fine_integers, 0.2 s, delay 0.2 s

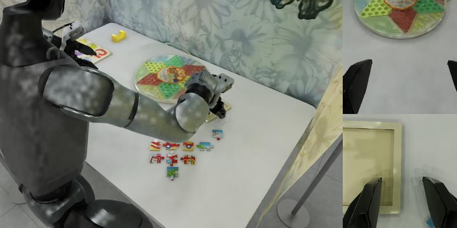R 380 -187 25, 53 -12 -84, -19 -98 2, 42. L 234 187 127, 65 -48 -58, -59 -81 1, 81. Camera -156 -451 579, 55 46 -70, 64 -77 0
37956,-18693,2458,29352,-2794,8576,4199,23351,18694,12695,24399,-7845,12435,8105

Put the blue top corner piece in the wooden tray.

32310,-19351,3482,29988,-27,9105,4318,23348,18693,12683,24399,-7843,12431,8171
